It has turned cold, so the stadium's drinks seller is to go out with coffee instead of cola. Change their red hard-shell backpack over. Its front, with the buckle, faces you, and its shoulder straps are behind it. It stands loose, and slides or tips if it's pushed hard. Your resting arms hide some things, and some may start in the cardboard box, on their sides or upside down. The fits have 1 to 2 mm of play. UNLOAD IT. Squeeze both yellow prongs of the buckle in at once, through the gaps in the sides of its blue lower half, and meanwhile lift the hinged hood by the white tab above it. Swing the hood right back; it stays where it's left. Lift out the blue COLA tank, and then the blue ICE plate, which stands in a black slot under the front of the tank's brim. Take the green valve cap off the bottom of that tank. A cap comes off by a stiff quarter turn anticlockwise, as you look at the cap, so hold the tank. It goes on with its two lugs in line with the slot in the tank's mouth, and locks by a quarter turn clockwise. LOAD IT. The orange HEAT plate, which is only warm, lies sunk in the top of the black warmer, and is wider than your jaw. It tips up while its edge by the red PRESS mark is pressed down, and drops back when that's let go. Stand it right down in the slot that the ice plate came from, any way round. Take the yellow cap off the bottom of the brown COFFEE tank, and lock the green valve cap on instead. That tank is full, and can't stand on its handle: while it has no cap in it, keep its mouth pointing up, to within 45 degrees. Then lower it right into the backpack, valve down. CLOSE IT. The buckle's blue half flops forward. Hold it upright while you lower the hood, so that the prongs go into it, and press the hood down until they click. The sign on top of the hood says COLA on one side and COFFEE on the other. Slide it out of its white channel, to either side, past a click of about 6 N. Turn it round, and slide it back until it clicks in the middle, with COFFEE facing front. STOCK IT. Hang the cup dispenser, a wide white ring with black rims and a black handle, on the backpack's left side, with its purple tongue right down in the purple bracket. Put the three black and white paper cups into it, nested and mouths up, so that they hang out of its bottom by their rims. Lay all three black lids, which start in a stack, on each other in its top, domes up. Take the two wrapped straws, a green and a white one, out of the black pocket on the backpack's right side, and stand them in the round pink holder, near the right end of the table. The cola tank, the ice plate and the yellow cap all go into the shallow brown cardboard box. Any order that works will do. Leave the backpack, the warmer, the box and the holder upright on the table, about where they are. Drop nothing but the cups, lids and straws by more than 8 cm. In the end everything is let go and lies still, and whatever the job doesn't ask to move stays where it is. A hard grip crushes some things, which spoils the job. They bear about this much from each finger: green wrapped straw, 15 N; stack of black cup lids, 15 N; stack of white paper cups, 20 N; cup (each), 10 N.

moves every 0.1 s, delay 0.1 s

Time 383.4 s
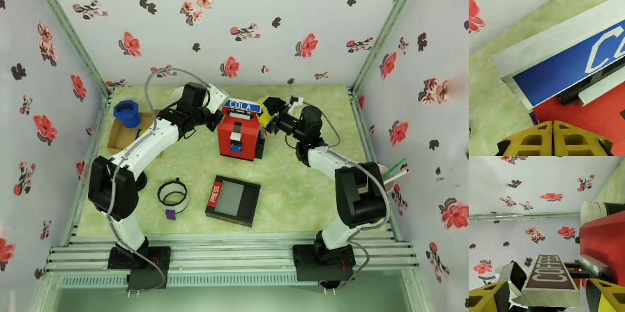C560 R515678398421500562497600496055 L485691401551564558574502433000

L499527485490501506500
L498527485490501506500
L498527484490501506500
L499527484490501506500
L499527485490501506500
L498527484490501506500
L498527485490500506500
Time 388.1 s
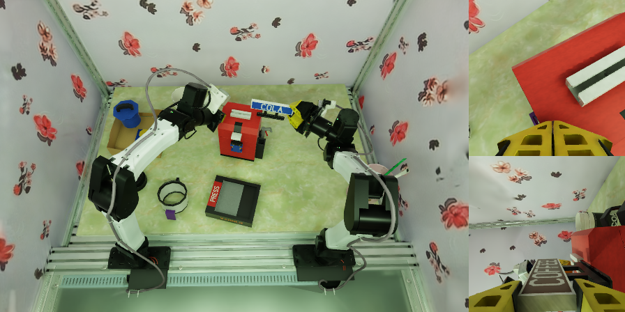C560 R541677395423501563495600493035 L485691401551563558574502433000

R500504492 L497526486490501505500
R500504492 L497526486490501505500
R500503494 L497526486490500505500
R500501496 L497526486490500505500
R500499498 L497526486490500505500
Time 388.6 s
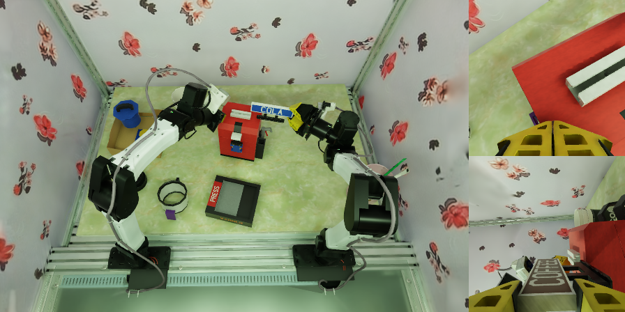C560 R541679393421501562495600493035 L485691401551563558574502433000

L497526486490500505500
L497526486490501505500
L497526486490501505500
L497526486490500505500
L497526486490500506500
L496518487492500505500
L495509487493500504500
L493494488495500503500
L492480488497500501500
L492479488497500501500
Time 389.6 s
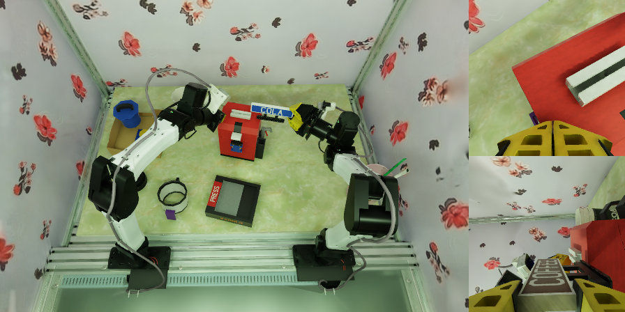C560 R541678393421500561496600495035 L485691400551564558574502433000

L492465486501502502500
L492452483505504503500
L492449485507504502500
R503493499 L498446482514509504500
R506486499499501500490 L504444480520514505500
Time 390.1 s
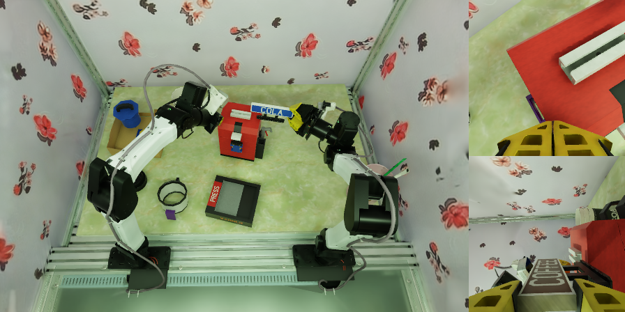C560 R541677393421500562496600495035 L483690395548570553571505430000

R504473493503502497490 L509444478524517506534
R499462488507502494490 L511450477525519507534
R497467491507501494490 L507459484521514505521
R491475491511502492490 L507462487522514505500
R485488493512504490490 L508460488524515505500
